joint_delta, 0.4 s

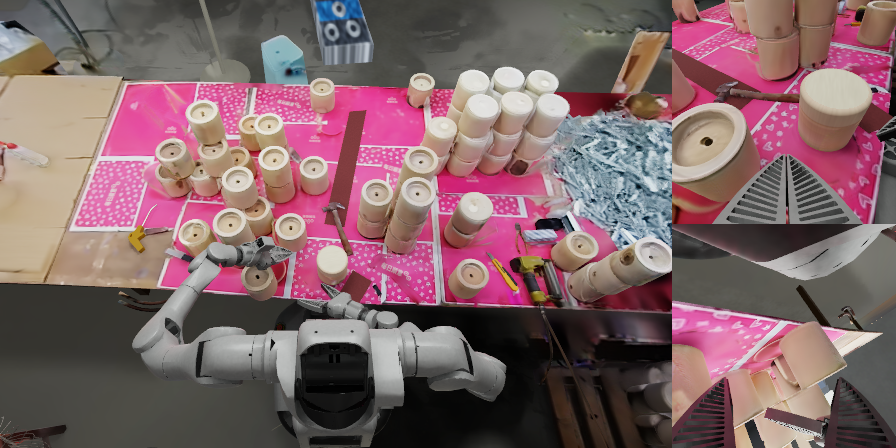R joints -81 -45 -52 -103 -133 -2 -4, 325 80 116, 49 76 -42, -61 65 46, 118. L joints 66 56 28 -93 -20 12 -44, 479 169 140, 32 -64 -70, -91 -41 -4, 0. Camera -133 3 1525, 47 -1 -88, -2 -100 0

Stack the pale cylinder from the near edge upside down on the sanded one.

R468559561505802587512502 L560554437473484483494500
